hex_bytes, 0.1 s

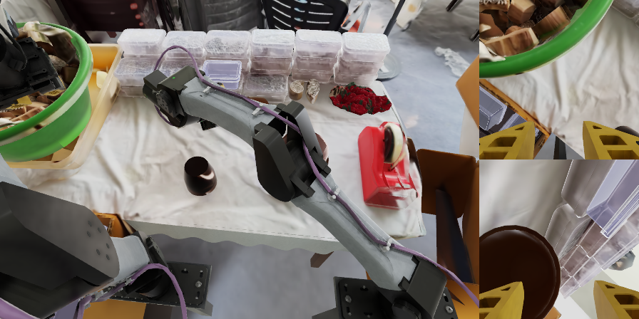R -58 473 512, 46 53 71, -25 -69 68, 45. L -334 261 321, -28 85 44, 84 0 54, 29. Camera 570, -3 82 57, 100 4 0

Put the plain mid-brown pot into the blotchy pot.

8037F58058058047F6828800800800800800800AC1
